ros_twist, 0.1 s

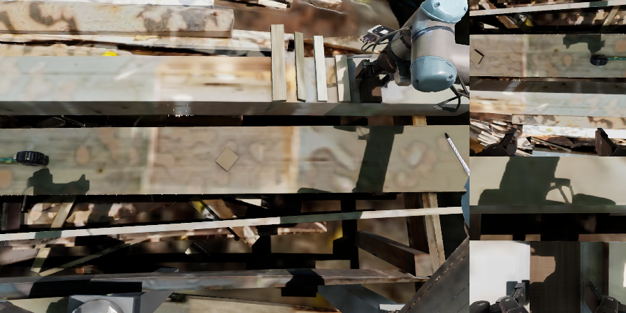R 688 -342 732, -2 5 -100, -2 100 6, 72. L 371 446 1173, 48 -1 -88, -2 100 -2, 88. Camera 261 47 1548, 23 2 -97, 2 -100 -1

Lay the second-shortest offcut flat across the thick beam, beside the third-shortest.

right_twist: {linear: {x: 0.004, y: 0.001, z: 0.024}, angular: {x: -0.01, y: -0.02, z: 0.00}}
right_gripper: {position: 0.072}
left_twist: {linear: {x: 0.000, y: 0.000, z: 0.000}, angular: {x: 0.00, y: 0.00, z: 0.00}}
left_gripper: {position: 0.088}
